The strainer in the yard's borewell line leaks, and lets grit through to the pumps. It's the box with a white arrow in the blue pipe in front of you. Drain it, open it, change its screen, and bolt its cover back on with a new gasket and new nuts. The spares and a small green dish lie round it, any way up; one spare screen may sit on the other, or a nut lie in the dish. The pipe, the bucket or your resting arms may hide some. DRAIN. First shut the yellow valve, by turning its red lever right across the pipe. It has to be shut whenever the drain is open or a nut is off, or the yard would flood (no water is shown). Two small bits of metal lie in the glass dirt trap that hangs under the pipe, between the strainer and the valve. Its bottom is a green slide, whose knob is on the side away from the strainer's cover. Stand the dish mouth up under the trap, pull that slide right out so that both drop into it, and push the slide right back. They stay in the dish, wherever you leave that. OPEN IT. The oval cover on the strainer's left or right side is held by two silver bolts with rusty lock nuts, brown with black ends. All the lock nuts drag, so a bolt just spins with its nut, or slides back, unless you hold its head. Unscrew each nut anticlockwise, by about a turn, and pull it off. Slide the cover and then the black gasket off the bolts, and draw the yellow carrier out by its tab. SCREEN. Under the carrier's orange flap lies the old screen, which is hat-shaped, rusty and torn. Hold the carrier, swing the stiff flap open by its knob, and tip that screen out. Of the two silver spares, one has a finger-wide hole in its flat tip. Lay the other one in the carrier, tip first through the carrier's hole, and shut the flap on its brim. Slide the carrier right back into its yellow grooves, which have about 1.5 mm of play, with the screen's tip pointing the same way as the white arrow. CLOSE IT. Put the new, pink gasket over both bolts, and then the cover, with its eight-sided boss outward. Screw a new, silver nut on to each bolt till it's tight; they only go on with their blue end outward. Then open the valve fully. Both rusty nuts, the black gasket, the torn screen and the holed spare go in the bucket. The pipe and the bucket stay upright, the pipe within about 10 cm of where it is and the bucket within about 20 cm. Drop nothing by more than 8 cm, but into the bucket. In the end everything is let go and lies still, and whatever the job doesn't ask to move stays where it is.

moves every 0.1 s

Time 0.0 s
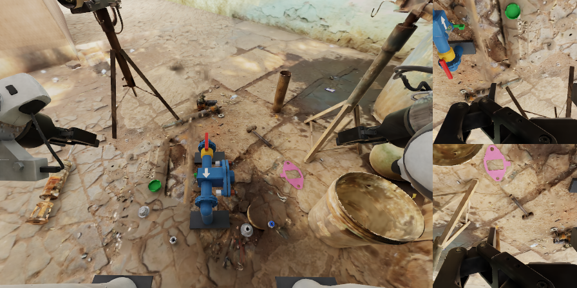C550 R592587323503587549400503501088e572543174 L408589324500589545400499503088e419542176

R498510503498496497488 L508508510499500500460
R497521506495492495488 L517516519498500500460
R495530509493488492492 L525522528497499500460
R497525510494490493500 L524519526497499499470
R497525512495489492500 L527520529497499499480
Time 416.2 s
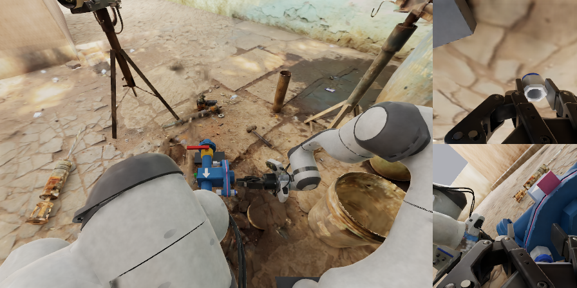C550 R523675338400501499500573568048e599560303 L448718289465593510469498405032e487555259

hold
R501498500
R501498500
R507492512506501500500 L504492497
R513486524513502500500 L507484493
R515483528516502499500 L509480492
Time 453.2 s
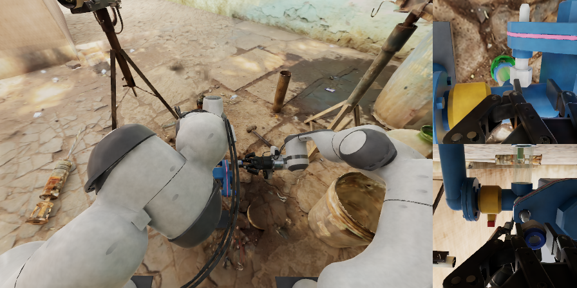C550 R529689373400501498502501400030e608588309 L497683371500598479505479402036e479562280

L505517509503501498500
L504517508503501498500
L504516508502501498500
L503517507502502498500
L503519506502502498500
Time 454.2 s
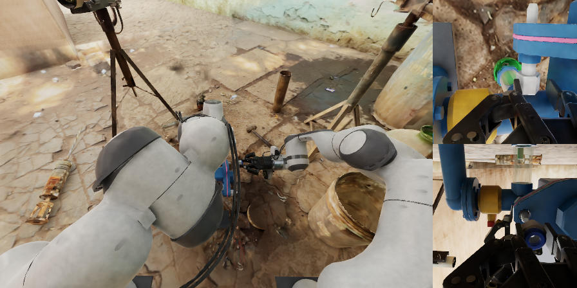C550 R529689373400501498502501400030e608588309 L497687372501598480505480402036e480565281

L503513503
L503511503
L502508502
L502503503
L501498503501501500464
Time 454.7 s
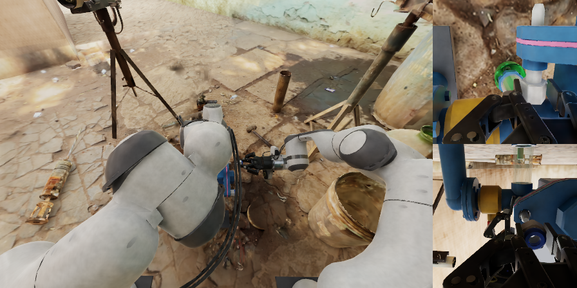C550 R529689373400501498502501400030e608588309 L498691372502598480504480402035e481568282

L501495503501500500464
L500494503501500500467
L500494502500500500470
L500494502500500500470
L500494502500500500470
L500494502
L500495502
L500495502
L500495501
L500495501
L500495501
L500495501
L500495501
L500495501
L500496501
L500496501
L500496501
L500496501
L500496501
L500496501
L500496501
L500496501
L503496501
L506496501
L509496500
L509496500
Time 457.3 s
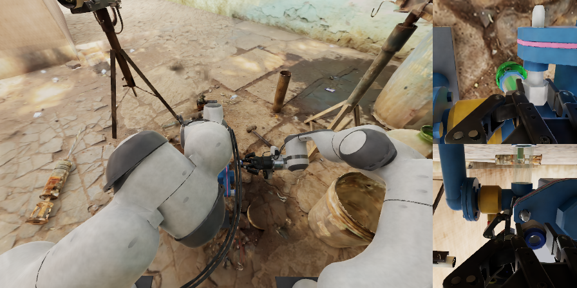C550 R529689373400501498502501400030e608588309 L498691372501598480503480402030e481568282

L509497500
L509497500
L509497500
L509497500
L509497500
L509497500
L509497500
L509497500
L509497500
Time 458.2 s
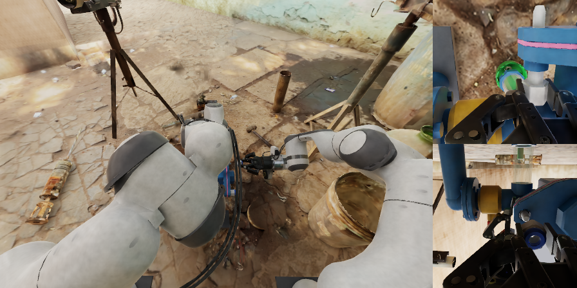C550 R529689373400501498502501400030e608588309 L498691372500598480503480402030e481568282

L509497500
L509497500
L509497500
L509497500
L509496500
L509495500
L509495500
L509495500
L509495500
L509495500
L509495500
L509495500
L509495500
L509495500
L509495500
L509495500
L509495500
L509495500
L509495500
L509496498
L509498496
L509498496
L509497496
L509497496
L509497496
L509497496
L509498496
L509497496
L509497496
L509498496
L509498496
L509498496
L509497496
L509498496
L509498499
L509497502
L509498504
L509498504
L509498504
L509498504
L509498504
L509498504
L509498504
L509498504
L509498504
L509498504
L509498504
L509498504
L509498504
L509498504
L509500502
L510503501
L510504500
L510504500
L510504500
L510504500
L510504500
L509504500
L510504500
L510504500
L509504500
L509504500
L509504500
L509504500
L509504500
L509504500
L506502500501500499490
L502501500500500500490
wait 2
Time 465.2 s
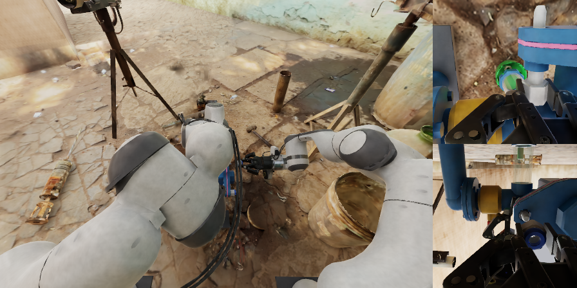C550 R529689373400501498502501400030e608588309 L498691372499598480504480402030e481568282

L502501500500500500514
L502501500500500499506
L502501500500500499506
L497506496
L487521488498499502500
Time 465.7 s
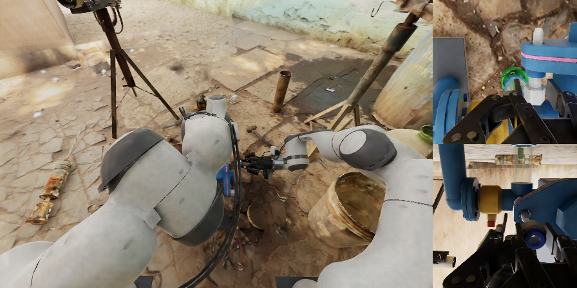C550 R529689373400501498502501400030e608588309 L502684375503598482503482402036e481566282

L482530486497500504500
L484529489498500503500
L490520495
L497510501
L501501503
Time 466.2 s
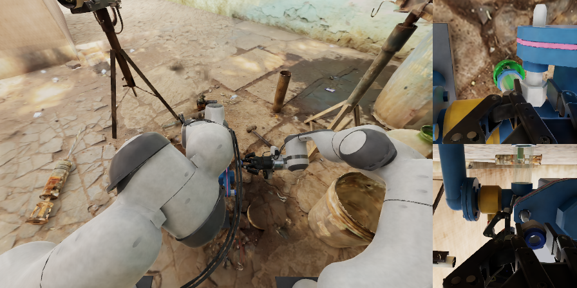C550 R529689373400501498502501400030e608588309 L497692371499598479505479402036e481569282

L503490504
L502482503
L502476502
L501471501
L500469498
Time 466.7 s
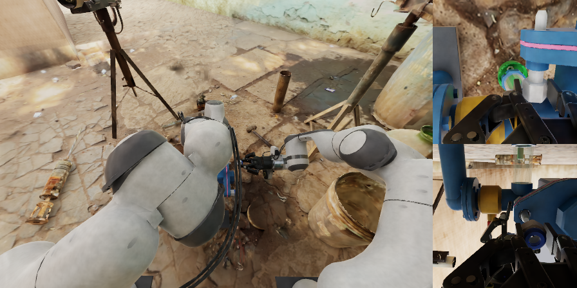C550 R529689373400501498502501400030e608588309 L498688374500598481504481402036e481567282

L499469495
L498461492
L498454491
L498461490
L498472490
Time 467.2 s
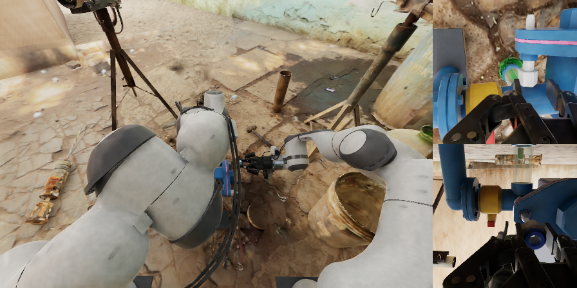C550 R529689373400501498502501400030e608588309 L499676375501598482502482402036e479562280

L498485489498498501500
L497492489498498502500
L497495490498498502500
L498494491498498502500e498493497
L499493493
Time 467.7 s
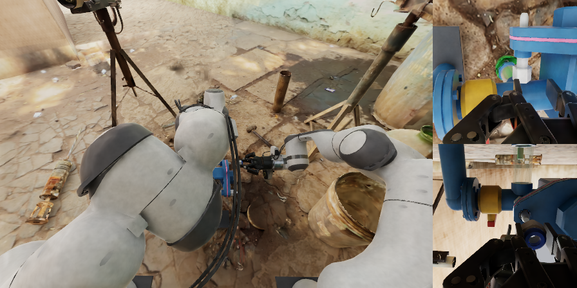C550 R529689373400501498502501400030e608588309 L498675373500598481504481402036e479560278

L500494496
L501495497
L501498499
hold
L500502500
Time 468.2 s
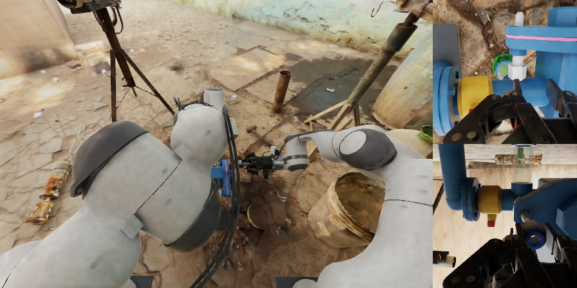C550 R529689373400501498502501400030e608588309 L498673372500598480505480402036e478558278

L501502500
L501502501
L501501501
L501501502
L500501502
L500501503
L500500503
L499512507501500499500
L498522510501501498500
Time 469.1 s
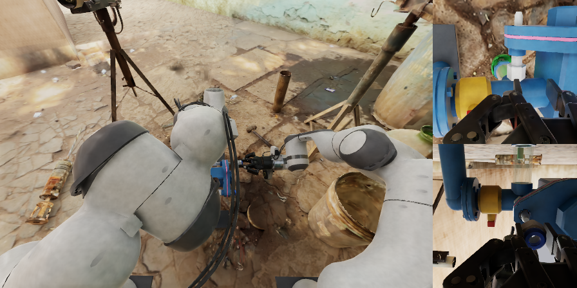C550 R529689373400501498502501400030e608588309 L498674372500598479505479402036e478559279

L499522510
L499526510
L501527509502502499500
L503522509502502499500
L504522508502502498500
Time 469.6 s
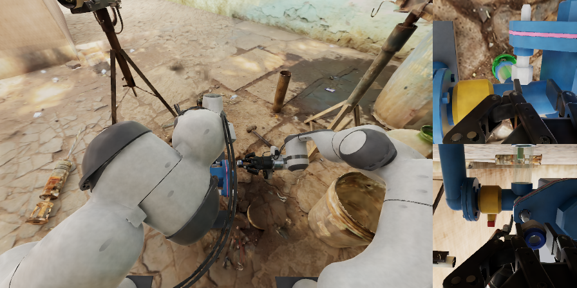C550 R529689373400501498502501400030e608588309 L496681372500598479505479402036e478561281

L505521507502502498500
L505521507502501498500
L504517507502501498500
L504516507502501498500
L504516507502501498500
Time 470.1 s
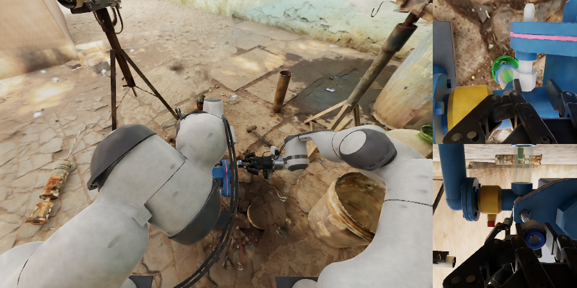C550 R529689373400501498502501400030e608588309 L497685371500598479505479402036e479563281

L504516507502501498500
L504518506502502498500
L503518506502502498500
L503516506502502498500
L503513505501501498500
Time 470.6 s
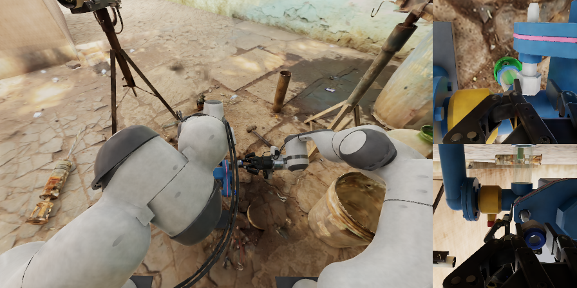C550 R529689373400501498502501400030e608588309 L497687372499598480505480402036e479564282

L504512505
L504511504
L504511504
L503509504
L501506504
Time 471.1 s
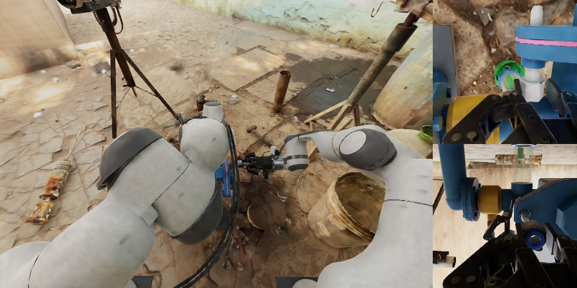C550 R529689373400501498502501400030e608588309 L498690372501598480504480402036e480566282

L500502504
L500498504501501500464
L499496504501500500464
L498496502501500500467
L498496502501500500470
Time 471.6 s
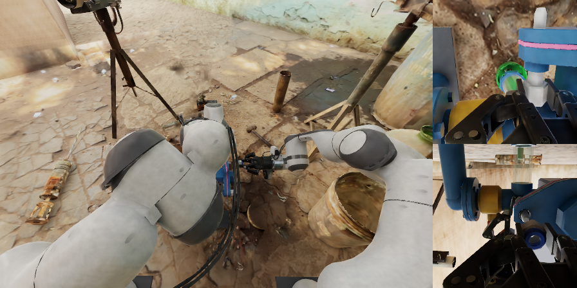C550 R529689373400501498502501400030e608588309 L498691372501598480503480402030e480567282

L498496502501500500470
L498496502501500500470
L498496502
L498496502
L498496502
L498496502
L498497502
L499497501
L499497501
L499497501
L499497501
L499498501
L499498501
L499498501
L499498501
L499498501
L499498501
L499498501
L499498501
L502498502
L505497502
L508497502
L509497502
L509497502
L509497502
L509497502
L509497502
L509497502
L509497502
L509497502
L509497502
L509497502
L509497502
L509497502
L509497502
L509497502
L509496502
L509495502
L509495502
L509495502
L509495502
L509495502
L509495502
L509495502
L509495502
L509495502
L509495502
L509495502
L509495502
L509495502
L509495502
L509496500
L509498498
L509498498
L509497498
L509497498
L509498498
L509498498
L509498498
L509498498
L509498498
L509498498
L509498498
L509498498
L509498498
L509498498
L509498501
L509498504
L509498506
L509498506
L509498506
L509498506
L509498506
L509498506
L509498506
L509498506
L509498506
L509498506
L509498506
L509498506
L509498506
L509498506
L509500505
L509503503
L509504502
L509503502
L509503502
L509503502
L509503502
L509503502
L509504502
L509503502
L509503502
L509503502
L509503502
L509504502
L509503502
L509503502
L505502502
L502501502
L502501502
L502501502
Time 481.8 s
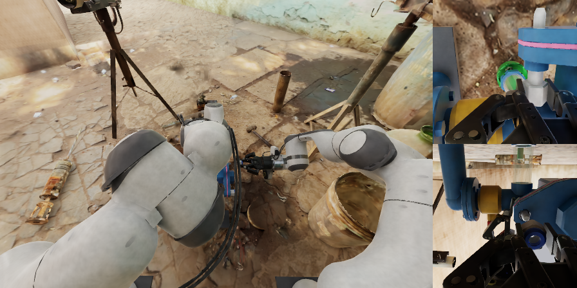C550 R529689373400501498502501400030e608588309 L498691372500598481503481402030e481567282

L502501502500500500514
L502501502500500500506
L502501502500500500506
L500503498
L498507497
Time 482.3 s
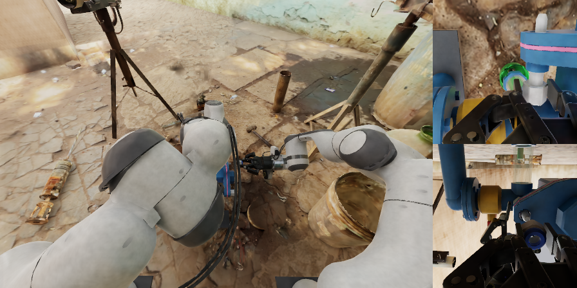C550 R529689373400501498502501400030e608588309 L499689374501598482503482402036e481566282

L497509497
L497509497
L497508497
L497508497
L497507498
L498498499
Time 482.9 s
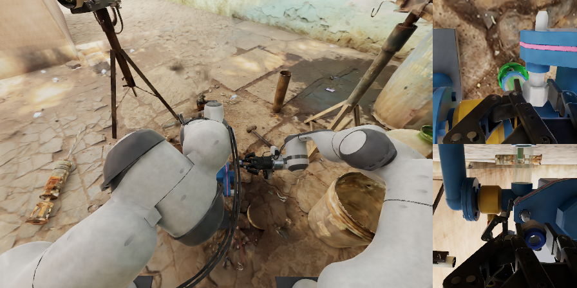C550 R529689373400501498502501400030e608588309 L498690373501598482503481402036e480567282

L499489499
L500480500
L499474499
L499469498
L499465497
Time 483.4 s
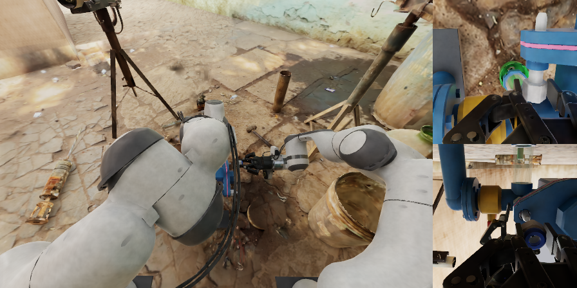C550 R529689373400501498502501400030e608588309 L499687374501598482503482402036e480566282

L499456496
L498449493
L498459490
L498471489
L498484487
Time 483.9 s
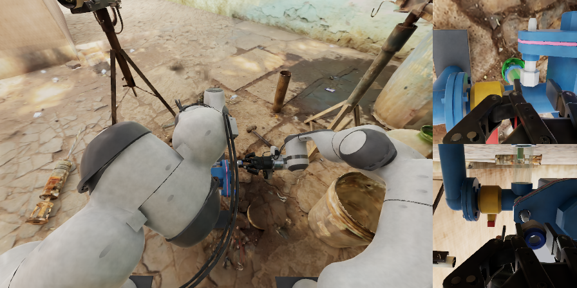C550 R529689373400501498502501400030e608588309 L499675376501599484503484401036e478560280

L496492487497500501500
L496495487497500501500
L496494487
L496494489
L497494492
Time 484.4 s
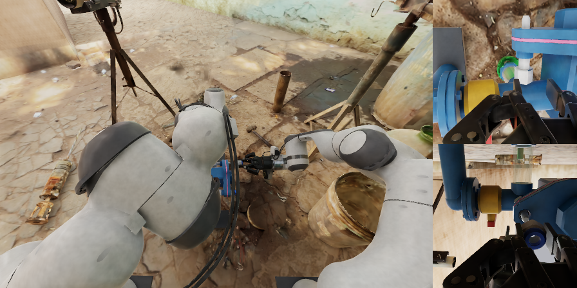C550 R529689373400501498502501400030e608588309 L499674374500598482503482402036e478559279

L499495495
L499497497
L500498499
hold
hold
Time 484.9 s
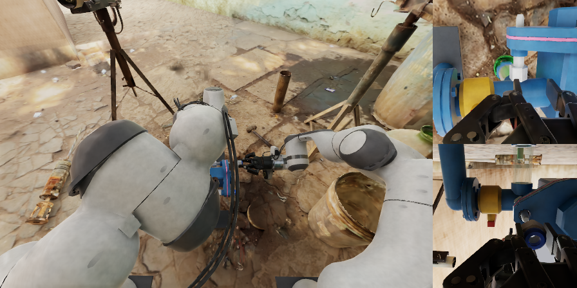C550 R529689373400501498502501400030e608588309 L498673373501598481503481402036e478558278

hold
L501501501
L501501501
L500501501
L500501501
L500501502
L500501502
L498513504
L497524507
L497524507
L498529508
L501529509
L504523510
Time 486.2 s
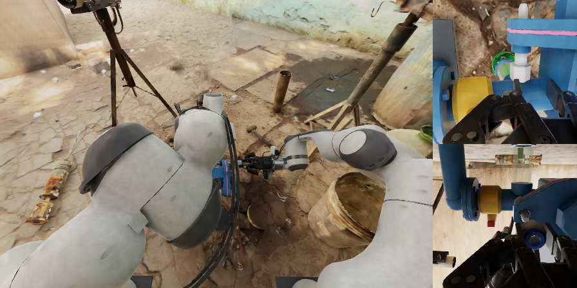C550 R529689373400501498502501400030e608588309 L496680371498598479504479402036e479561280

L506522509502500497500
L507520509502500497500
L507520509502500497500
L507517509502500497500
L507516510502500496500
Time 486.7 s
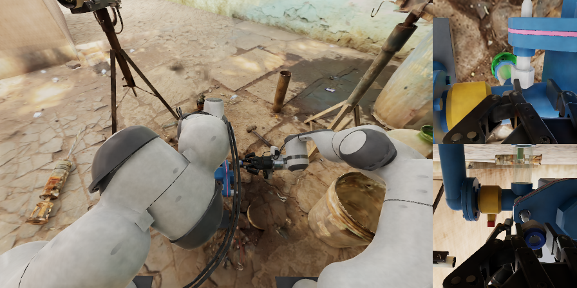C550 R529689373400501498502501400030e608588309 L495684371497598479505479402036e480563280

L507516510502500496500
L507516509502500496500
L507519508502500496500
L506520507502501497500
L506520507502501497500
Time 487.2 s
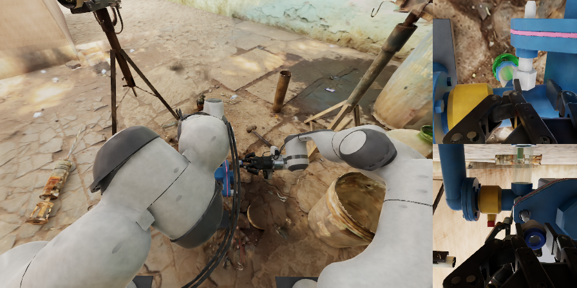C550 R529689373400501498502501400030e608588309 L496685371498598480505480402036e480564281

L506520506501501497500
L506519506501500497500
L506519506501500497500
L506519506501500497500
L506519506501500497500
L505517505
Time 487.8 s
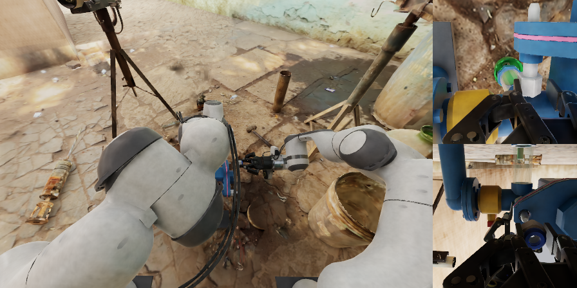C550 R529689373400501498502501400030e608588309 L497689372500598480505480402036e480565281

L503508505
L503498505501501499464
L500500500500500500464
L500500500500500500467
L500500498500500500470
